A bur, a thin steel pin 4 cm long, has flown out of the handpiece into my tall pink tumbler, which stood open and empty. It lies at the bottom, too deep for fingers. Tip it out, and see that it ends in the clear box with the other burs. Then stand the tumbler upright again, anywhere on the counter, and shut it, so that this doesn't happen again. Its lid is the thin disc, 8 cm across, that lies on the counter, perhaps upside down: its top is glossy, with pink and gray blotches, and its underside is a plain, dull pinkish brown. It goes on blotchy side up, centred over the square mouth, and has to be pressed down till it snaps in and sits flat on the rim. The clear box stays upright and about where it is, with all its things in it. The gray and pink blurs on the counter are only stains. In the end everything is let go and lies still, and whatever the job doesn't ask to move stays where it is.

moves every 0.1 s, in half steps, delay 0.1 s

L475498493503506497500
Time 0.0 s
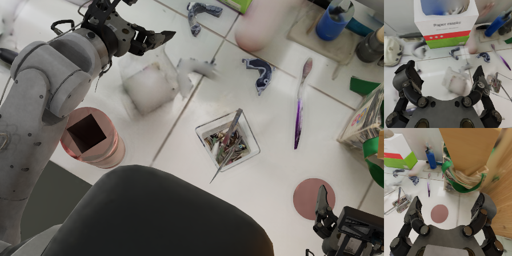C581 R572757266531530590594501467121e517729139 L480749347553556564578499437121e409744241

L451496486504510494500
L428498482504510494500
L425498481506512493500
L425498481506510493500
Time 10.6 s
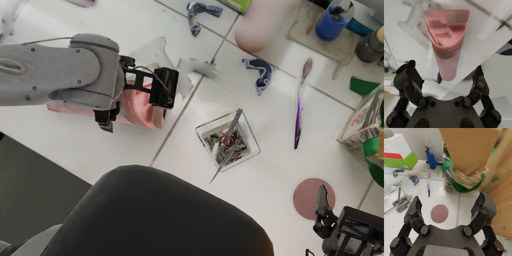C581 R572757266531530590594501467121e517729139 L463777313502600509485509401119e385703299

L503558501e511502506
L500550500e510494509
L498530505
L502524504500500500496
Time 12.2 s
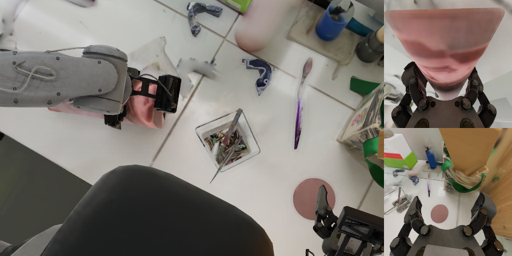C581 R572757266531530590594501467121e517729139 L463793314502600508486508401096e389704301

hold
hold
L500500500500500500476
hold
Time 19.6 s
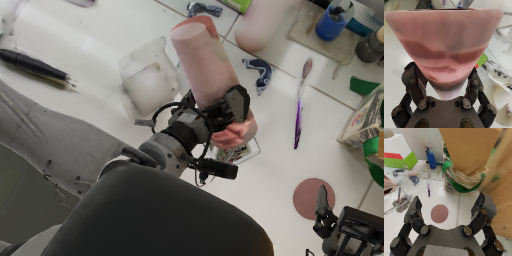C581 R572757266531530590594501467121e517729139 L514757313559538571431570519096e407718300

L496502502454468446490
L496502500451468440490e469546446
L497504499449468439490e469546439
L495506498446466438490
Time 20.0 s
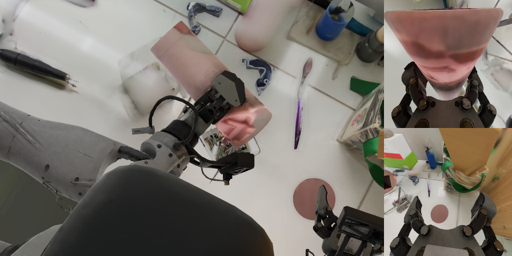C581 R572757266531530590594501467121e517729139 L514757313559538572468592477096e403724292

L499502498447466435490
L500502496452470442490
L500504496458474450490
L500496500470484458490e482518462
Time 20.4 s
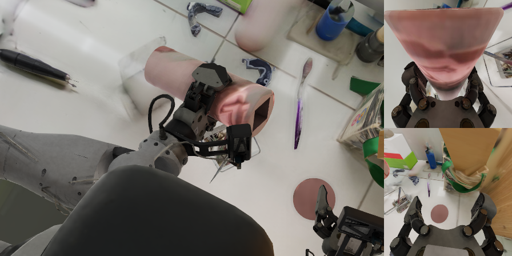C581 R572757266531530590594501467121e517729139 L514757313559537572520579442096e399730283

L502490504481492465490e478510468
L499490513486494467490
L498490520487494469490
L495490530487494469490
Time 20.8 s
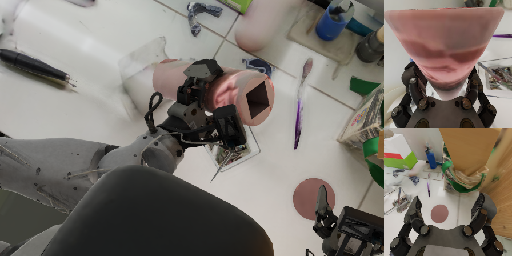C581 R572757266531530590594501467121e517729139 L514755316563531571539566436096e395731279

L495490535487494469490
L493490540487492469490
L493490542487492469490
L494498544487494469490
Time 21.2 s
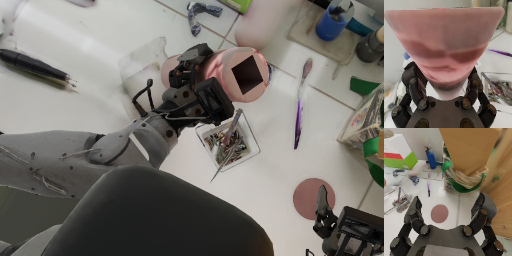C581 R572757266531530590594501467121e517729139 L513752324567522571558545432096e392731276

L495506545487494469490
L492512544487492469490e503518466
L493512542487492469490e509524459
L494520537486492467490
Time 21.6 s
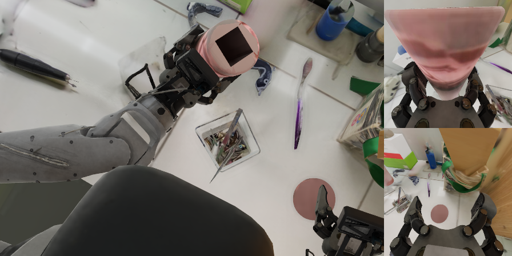C581 R572757266531530590594501467121e517729139 L512754333568513572569523431096e393733271

L496520532488492470490
L497516519492494482490
L498512512493496483490
L499514509492496480490
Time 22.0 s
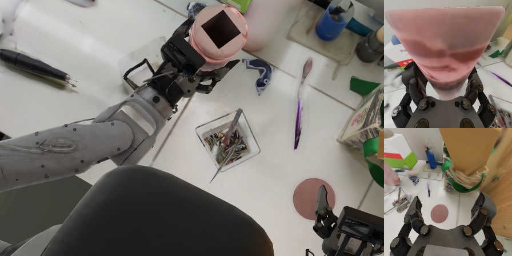C581 R572757266531530590594501467121e517729139 L512757337567508574573510433096e395736267

L499514509492496482490
L500510506495498487490
L502508504498498494490
L500510500
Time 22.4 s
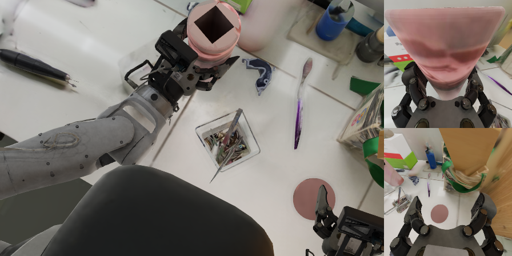C581 R572757266531530590594501467121e517729139 L511760338566506575575500434096e397738264

L502510499
L502508499
L503506497
L503502497501500497526
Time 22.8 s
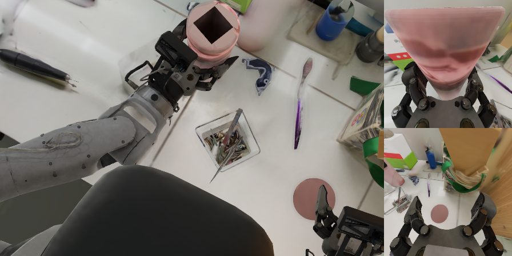C581 R572757266531530590594501467121e517729139 L511762339565505576576501435096e397738263

L503502497499500498526
L503502497500502500520
L501504497
L499504498
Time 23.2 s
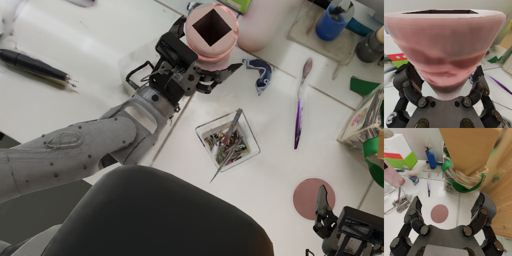C581 R572757266531530590594501467121e517729138 L512761338566504575575500434120e397738263

L499504498
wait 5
R492504497495494498500 L483494481
R484510493488486496500 L467488462
R481512491485482495500 L457486448
R481512491484482493500 L454486446
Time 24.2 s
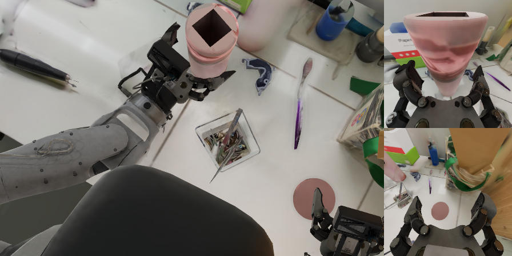C581 R569758265525536590597497475121e520728137 L506760332566504575575501434120e391736260

R481512491482482494500 L454484446
R476514490481476495500 L460478445489508494500
R472514490478472494500 L466472443480516489500
R473516487476472490500 L477472455478518488500
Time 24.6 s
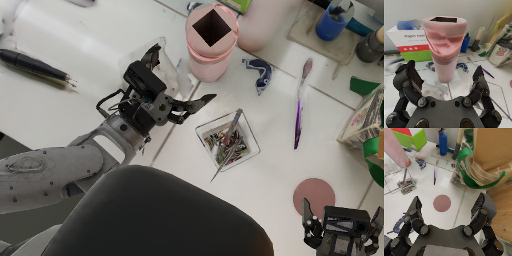C581 R564762263511549587599492492121e528727135 L498755321571507570571492430120e380730256

R472514490478472489500 L487476464476520488500e458464492
R472516490477472492500 L494476474475520487500e466468497
R475516491477472492500 L495478478475518487500
R478514494479472491500 L497478482476520488500
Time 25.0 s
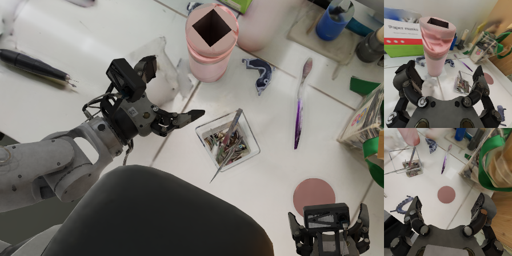C581 R557767260496564577598487517121e540727136 L497750313583512555556469423120e371722257

R479516496477472492500 L499478481476520488500
R482520499477472492500 L499478483476520488500
R487520501479472491500 L501478480475520487500
R493522503477472492495 L499478483478520488500
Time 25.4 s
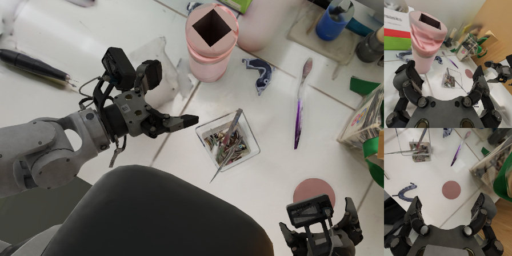C581 R553771259486575565593487535121e551728141 L498746309590512541542451423120e368717259

R496524506477472492495 L499480481476520488500
R504526509479470491493 L499480481476520488500
R509528511479470491500 L501480480476520488500
R519530516476472490493 L499482483476520488500
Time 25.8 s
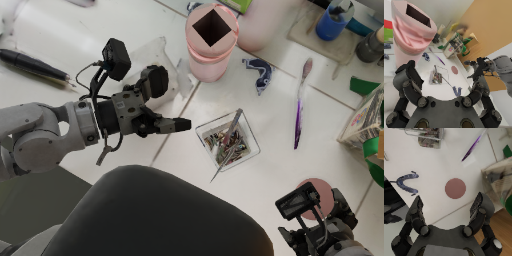C581 R553778260477587544581491559113e564730153 L498742303597509522522432430120e365712263

R520528518479474491495 L501480487478518488500
R518514517489484494500 L500488494488510492500
R514514514490488496495e550478538 L500490494491510495500
R510518509488486496495e555472540 L501490491487512495500
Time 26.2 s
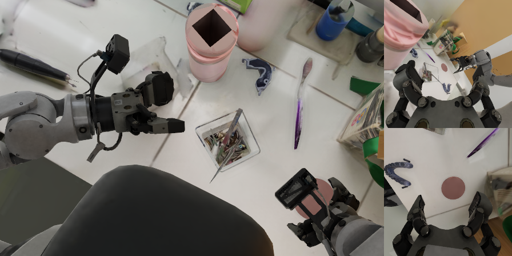C581 R554781262475591533573495568108e572730162 L498739301599505513512424436120e365711265

R518516508489486494500 L501490493489510494500e503506501
R514512507491488495500 L501492493491508495500e504506498
R507508506495494498500e529480523 L501494497495504498500
R503508507495494498500e533474523 L501494497495504498500
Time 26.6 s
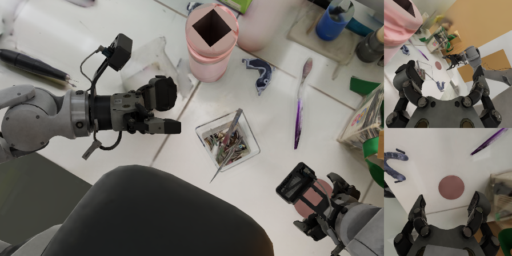C581 R556784264475593526568498574105e579727169 L498738300600502507506419442120e365711266

R512510504491490495500 L500492496493506494500
R510510504490490498500 L500492496491508495500
R507508506493494499500 L502496495493506499500
R502504506e519482514 L501496497
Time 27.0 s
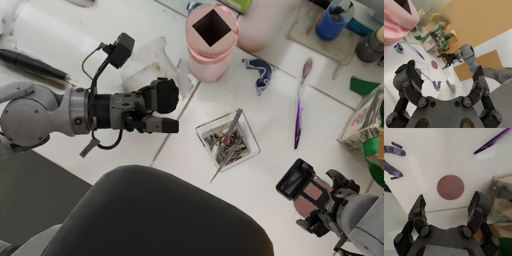C581 R559786264476595518563501577105e582724173 L498736299600499503501416446120e366711266

Re519480505
R506500498
hold
hold
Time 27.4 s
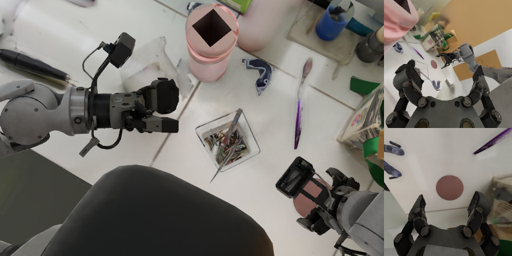C581 R558786264476595518563501578105e584723175 L498736299600500503501416446120e366711267

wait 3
R500516504500500500494
R500530511500500500494
R498538512500500500494
R496542512e502502514
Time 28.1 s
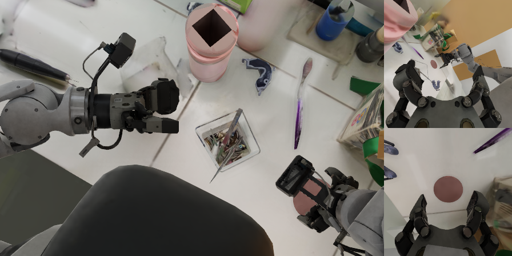C581 R559792267476595519563501578099e583724176 L498736298600500502501416446120e366711267

R496534506e507494512
R502524499
R503516501
R500514500
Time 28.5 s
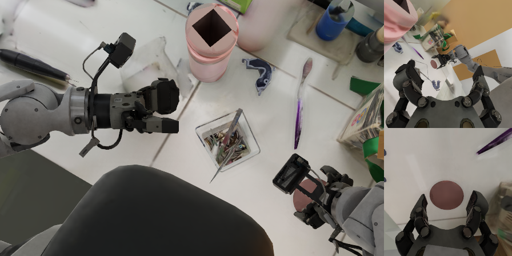C581 R559796267476595519563501577098e583724177 L498736298600500502501416446120e366711267

R497508499500498500463
R497504497500498500463
R497502499500500500476
R499502498500500500488
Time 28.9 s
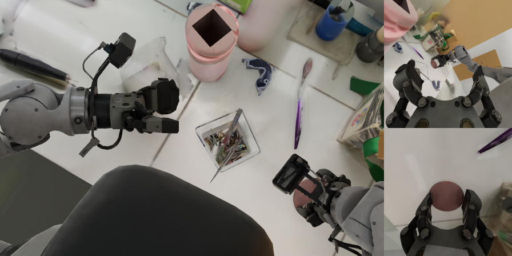C581 R559797267476595519563500578074e583725177 L498736298600500502501416446120e366711267

R499502498500500500488
R499502498500500500488
R499488498
R499476498
R496460500e520476501
R492448501e522472502
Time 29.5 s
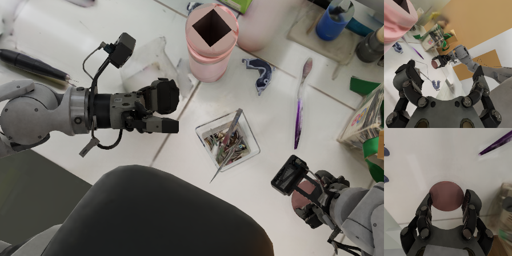C581 R557793267475595518563501577074e584723177 L498736298600500502501416446120e366711267

R496464500
R503486501
R504500498
hold
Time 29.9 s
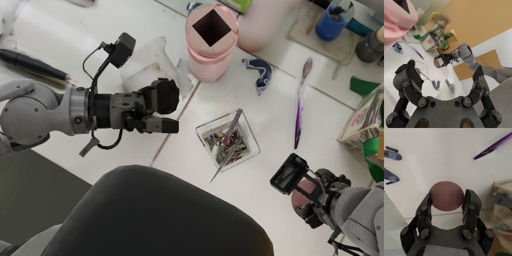C581 R557789266476595519563501578074e586721177 L498736298600500502501416446120e366711267

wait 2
R480482504507500506490 L503498497497502497500
R461464510512502514490 L503496492494506496500
R448454511516504517490 L503498492491506495500
R448452511518504517490 L503498492491506495500
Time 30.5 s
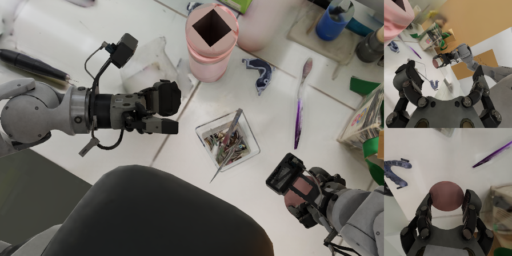C581 R550783268469592526564500577074e587720174 L498735297600497499497414449120e366712267

R447454509518502518490 L505498491492506497500
R452452509520504518490 L505496491490506496500
R452448509521506519490 L504494490489508494500
R464458506515502515490 L505498491492506497500
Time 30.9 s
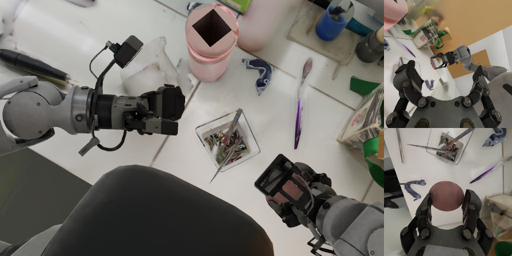C581 R538772271457581541566498575074e587717169 L499734295600493494491411456120e368713268

R466458507518502517490 L506498493492506497494
R462446513523506523490 L506496489489508494494
R474464504515504515490 L503498492492506497500
R476466505515504515490 L505498491492506497500
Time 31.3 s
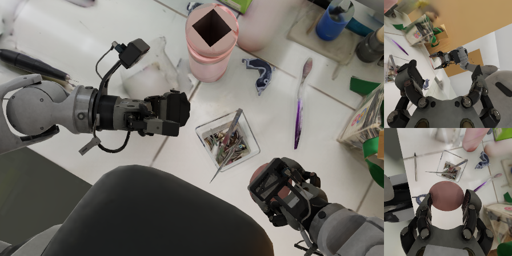C581 R532764273449570550568497573074e587715164 L500733293599490490487409461115e369715269

R469450513522506521490 L506496489489508494500
R466442512525506524490 L506494489486510493500
R466442512526504526490 L506494489487510495500
R468444511526504526490e483508475 L508494488487510495494
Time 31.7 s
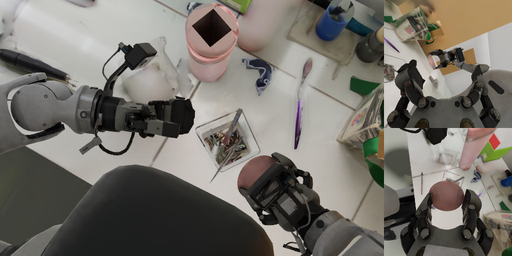C581 R525752276441549563572497570074e585714160 L501731291598485484481406471115e371717270

R470444512525506524490e477516477 L507494486486510493494
R470442512526506526490 L507494486486510493495
R471442514527506528490 L507494486487510495500
R471444514526506526490 L505494487489510494500
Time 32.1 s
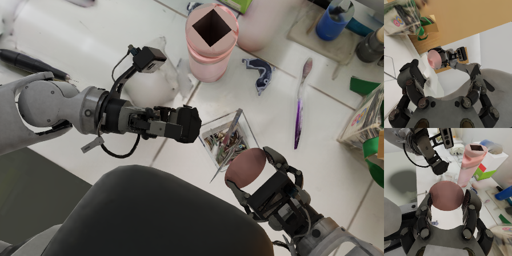C581 R519740279436525573575497566074e581717156 L502730288595479478475405482108e374719271

R473446513523506525490 L506496489489508494500
R484466509515504515490 L506498493492504497500
R485474506512504514490 L504498494494504496495
R486472508512504514490 L503498492492506497495
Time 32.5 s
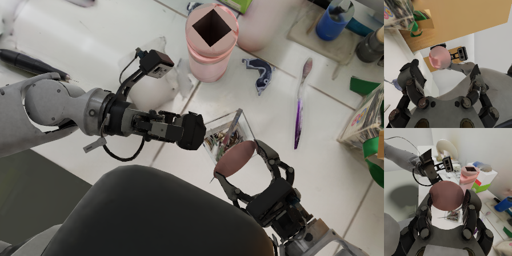C581 R514731281437504577577498563074e577722156 L503729286593473475470405489106e376721271

R483472507512502514490 L504498494492506497500
R488476507511502511490 L504498494495504498500
R493486505506502508490 L503500497
R495488504505502507490 L503500497497502499500
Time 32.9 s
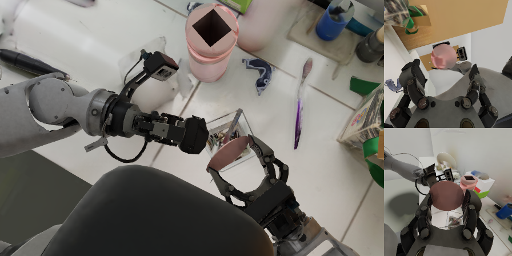C581 R512727282438496578578499562074e574725156 L503728285592472473469405493104e377722272

R495488504507502506490 L503500497495502498500
R493488503507502506490 L503500497
R493488503505502507490 L502502495497502499500
R493486503505502507490 L502500495497504499500
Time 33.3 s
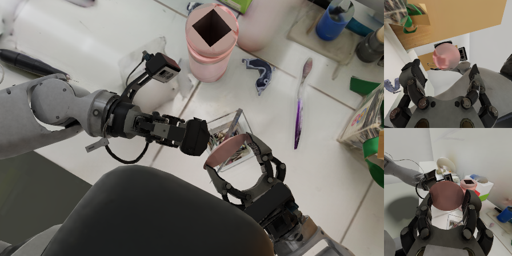C581 R511724283439490578579500562074e572727156 L504728285591470473468406495104e377722272

R497490503504500505490
R498496501
hold
hold
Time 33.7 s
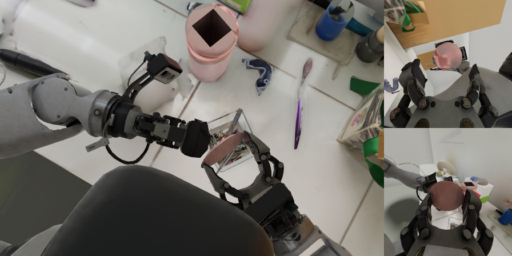C581 R511723283439488578579500562074e571728157 L504728284591469472467406496104e378723272

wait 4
L517494495
L533490491
L535484490497500499500
L519488494
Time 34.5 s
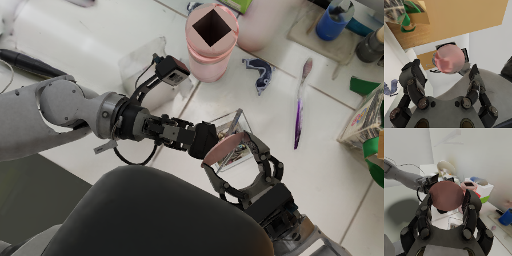C581 R510723283439487578579500561074e571728157 L509727283591470472468405498104e380725272

L516492496
L518494497
L517492495
L514492497
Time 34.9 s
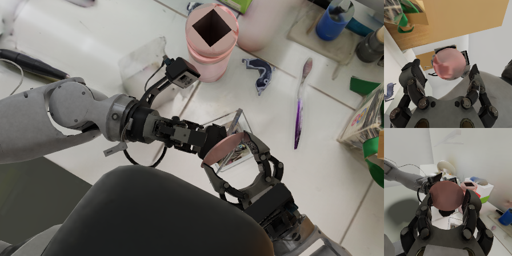C581 R510723283439487578579500561074e571728157 L512726282591470472468405498104e383727272

L514492497
L514492497
L514494497
L510494498
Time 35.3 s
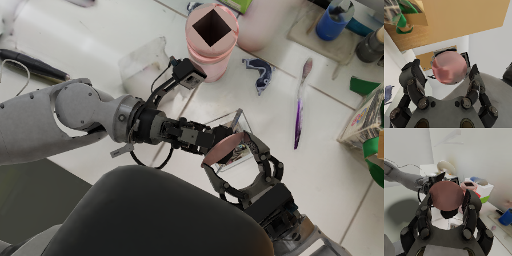C581 R510723283439487578579500561074e571728157 L515724281591469472468405498104e385728272

L506496498500500500460
L502498499501500502460
L500498500500500500469
L500500500500500500485
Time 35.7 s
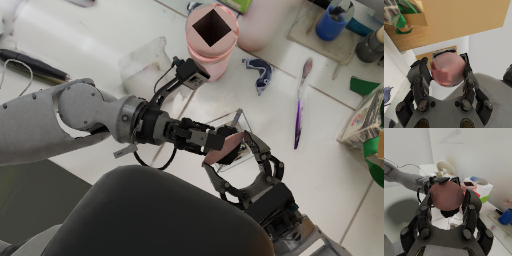C581 R511723283439487578579500561074e571728157 L516724282591470472468405498076e385728272

L500500500500500500485
L499500498500500500485
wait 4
R500498500500500500534
R500498500500500500534
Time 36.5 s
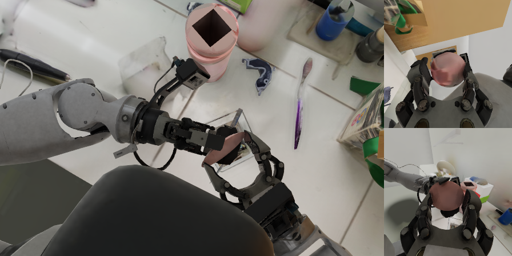C581 R511723283439487578579500561081e571728157 L515724281591470472468405498076e385728272

R500500500500500500525
R501502502500502500507
hold
hold
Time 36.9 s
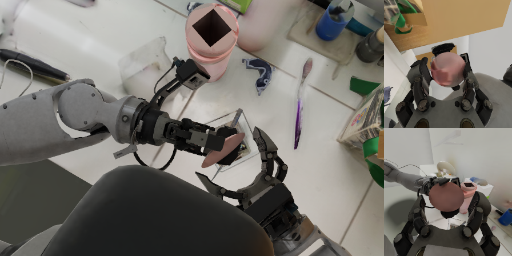C581 R511723283439487579579500561106e572727156 L515724281591470472468405498076e384727273

hold
R519496477 L489498511509500507490
R535492453 L479496522516500513490
R544492443499500498515 L471492534525498518490
R542494444497498499515 L468494537531498522490
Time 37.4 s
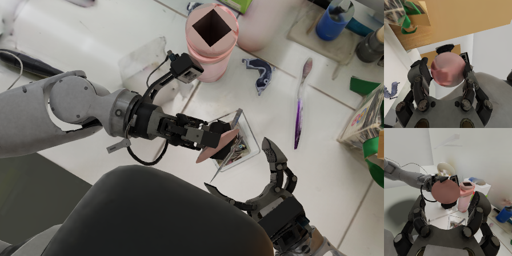C581 R516721276440486579579501561111e575720151 L512724284594481470477403489076e381722276

R525498466497498497509 L472494537531500524490
R506504489 L478498535531500524490
Re497502497 L482498529533500521490
L482500529533500521490
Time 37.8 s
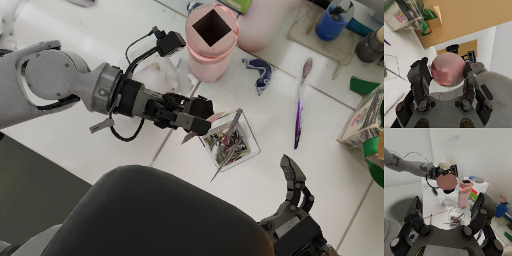C581 R519721272439488578579501562120e579711147 L506725292595507469496407465076e374711282

L482500531531500524490
L484500530531500524490
L486500529533500523490
L484500530531500524490
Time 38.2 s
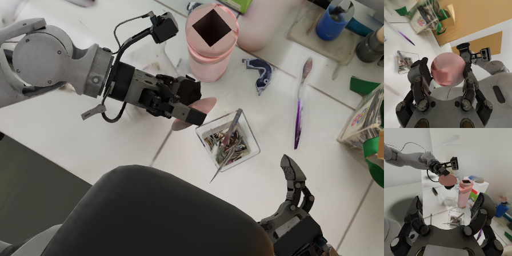C581 R519720272439488578579501562120e579711147 L503727297592529473511416447076e372704285

L484498530531500522490
L486500529533500521490e501484513
L486500529531500524490e505488511
L486498529531500522490
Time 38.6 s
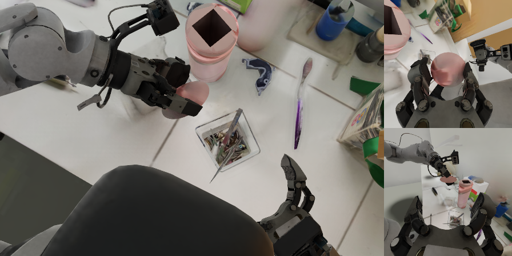C581 R519720272439488578579501562120e579711147 L500729304584552484526435428076e372699289

L486498529533500521490
L485502528531500524490
L487500527531500524490
L489498526531500522490
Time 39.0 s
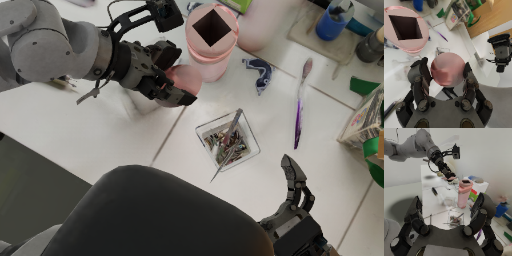C581 R519720272439488578579501562120e579711147 L496730310574567497536456417076e374697292

L489498526529502523490
L491498525528500521490
L497496514518500512490
L497498508513502510490
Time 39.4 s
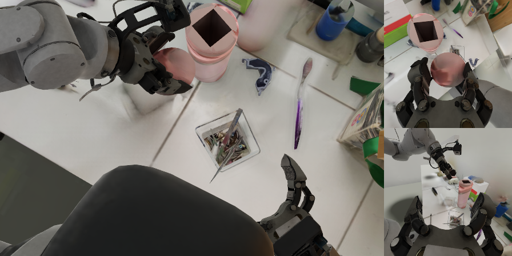C581 R519720272439488578579501562120e579711147 L494730315564576510540477411076e377696295

L493500514515500511490
L495498513515500511490
L496500510513500510490
L498500512513500510490
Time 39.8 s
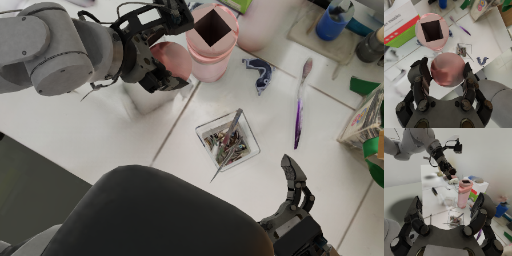C581 R519720272439488578579501562120e579711147 L492731318558580518542490410076e379696297

L496500510513502512490
L497498508512502508490
L500498504506500504490
hold
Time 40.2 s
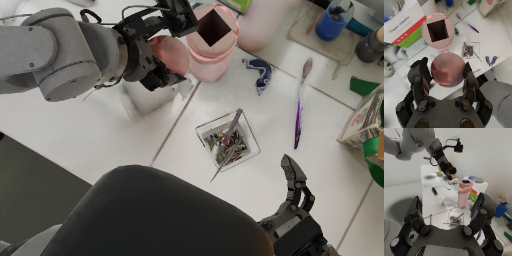C581 R519720272439488578579501562120e579711147 L491731320553581524542500409076e381696299

hold
hold
hold
L517498515
L533500528
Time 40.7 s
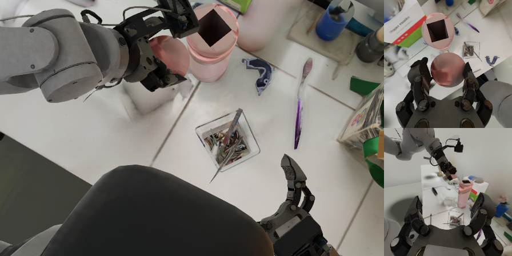C581 R519720272439488578579501562120e579711147 L492731321552582524542500409076e384697301

L548498538
L555500544
L542498534
L540500535e538492523
